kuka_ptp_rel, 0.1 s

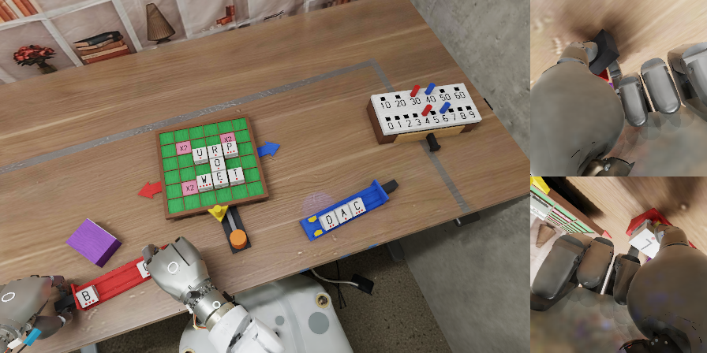R joints -62 -14 -61 -102 -99 -37 12, 407 148 31, 50 7 -87, -86 -10 -50, 30, tips -62 -144 230, -60 -183 231, -30 -138 133, -6 -138 135, 8 -150 123. L joints 99 58 -14 -117 40 -1 -14, 393 350 22, 0 0 -100, 99 14 0, 15, tips -60 153 217, -62 179 220, -35 150 122, -17 156 123, 5 158 114. Camera 173 11 783, 41 -15 -90, -35 -94 0

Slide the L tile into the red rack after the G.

R: PTP_REL {A1 0.06, A2 0.27, A3 -0.13, A4 0.25, A5 -0.09, A6 -0.08, A7 0.02}
R: GRIP(22.5)
L: GRIP(10.4)
